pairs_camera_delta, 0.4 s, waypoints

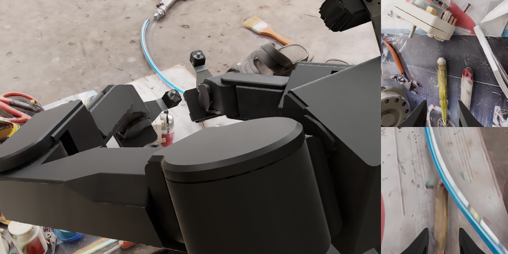R 22 -38 1424, -24 21 95, 92 -26 29, 29. L -116 19 1266, -6 30 95, 52 82 -23, 29. Camera 945, 0 -75 -67

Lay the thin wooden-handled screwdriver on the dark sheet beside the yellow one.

R: position x=-3 y=+8 z=+5 rotation rx=-0.4 ry=+0.1 rz=+0.3 grip=+1 | L: position x=+0 y=+0 z=+0 grip=+1
